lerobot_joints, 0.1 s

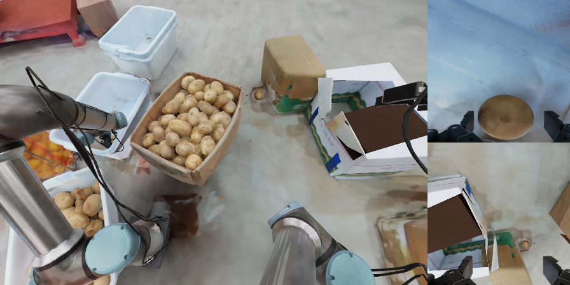R joints 44 -126 110 -94 -70 -41, 377 -367 604, 47 2 -88, 1 100 3, 88. L joints 117 -42 103 -151 -90 -78, 480 697 36, 0 0 -100, -96 -26 0, 88. Camera 82 17 933, 44 8 -90, 11 -99 -4
{"right_j1.pos": 44.3, "right_j2.pos": -125.8, "right_j3.pos": 110.2, "right_j4.pos": -94.0, "right_j5.pos": -69.5, "right_j6.pos": -40.8, "right_grip.pos": 100, "left_j1.pos": 116.8, "left_j2.pos": -42.4, "left_j3.pos": 103.3, "left_j4.pos": -151.1, "left_j5.pos": -90.0, "left_j6.pos": -78.3, "left_grip.pos": 100}

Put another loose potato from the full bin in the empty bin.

{"right_j1.pos": 44.3, "right_j2.pos": -125.8, "right_j3.pos": 110.2, "right_j4.pos": -94.0, "right_j5.pos": -69.5, "right_j6.pos": -40.8, "right_grip.pos": 100, "left_j1.pos": 116.9, "left_j2.pos": -44.3, "left_j3.pos": 103.6, "left_j4.pos": -149.4, "left_j5.pos": -90.0, "left_j6.pos": -78.2, "left_grip.pos": 100}
